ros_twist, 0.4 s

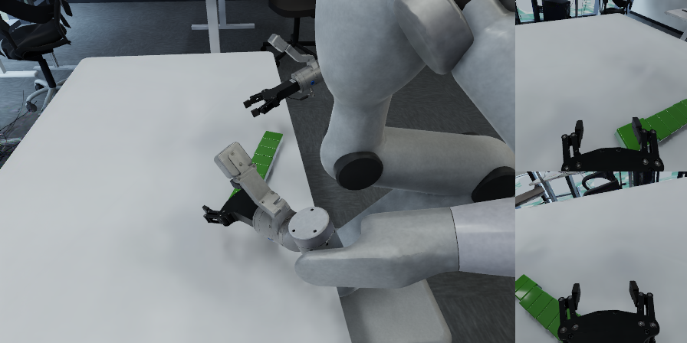R 217 -190 103, 89 31 -33, 24 -95 -21, 71. L 293 142 96, 57 -73 -36, -71 -67 24, 71. Camera 249 627 587, -4 -75 -66, -100 6 0

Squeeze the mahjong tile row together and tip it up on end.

right_twist: {linear: {x: -0.104, y: 0.014, z: -0.038}, angular: {x: 0.09, y: -0.09, z: 0.04}}
right_gripper: {position: 0.071}
left_twist: {linear: {x: -0.068, y: -0.032, z: -0.032}, angular: {x: -0.13, y: -0.03, z: -0.25}}
left_gripper: {position: 0.071}
